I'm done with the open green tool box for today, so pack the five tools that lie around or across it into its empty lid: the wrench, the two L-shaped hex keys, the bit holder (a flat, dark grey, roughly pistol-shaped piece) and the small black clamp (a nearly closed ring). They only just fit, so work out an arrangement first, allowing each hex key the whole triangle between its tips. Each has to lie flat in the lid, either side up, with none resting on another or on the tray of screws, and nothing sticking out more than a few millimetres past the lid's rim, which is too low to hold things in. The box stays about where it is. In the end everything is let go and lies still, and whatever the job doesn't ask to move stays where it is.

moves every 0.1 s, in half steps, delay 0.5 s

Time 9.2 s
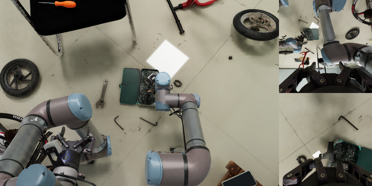C578 R519846323500600500402500481046 L436706262496559581401489503088

R320520481500526500490
R353518478500522500490
R391514480500516500490
R429510484500510500490
R459506490500506500490
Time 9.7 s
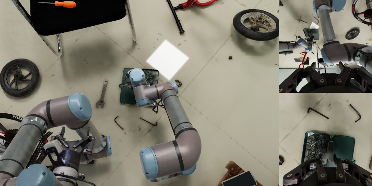C578 R486847328500600500400500500046 L436706262496559581401489503088

R479504495
R491502497
R494502498
hold
hold
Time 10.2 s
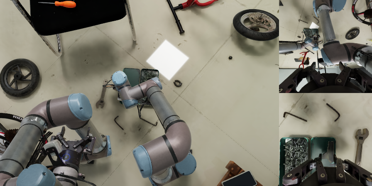C578 R466850325500600500401500511046 L436706262496559581401489503088

hold
hold
hold
hold
R499512502
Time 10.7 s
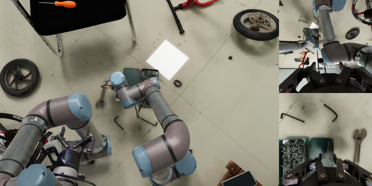C578 R464850325500600500401500512046 L436706262496559581401489503088

R499524502
R499536502
R500544500
R500540500
R500532500
R501522498
R501512498498500499514
R503506499498500499507
R503502499500500500507
R503498499500500500507
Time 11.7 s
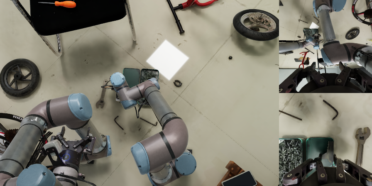C578 R463855325500600500401500512046 L436706262496559581401489503088

R503486499
R503474499
R504452499
R504434499
R518424504500500500510
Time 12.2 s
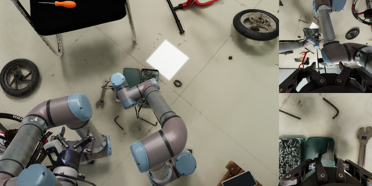C578 R463857325500600500401500512052 L436706262496559581401489503088

R530420506500500500510
R528438505500500500510
R521456505500500500510
R514474503
R508486503
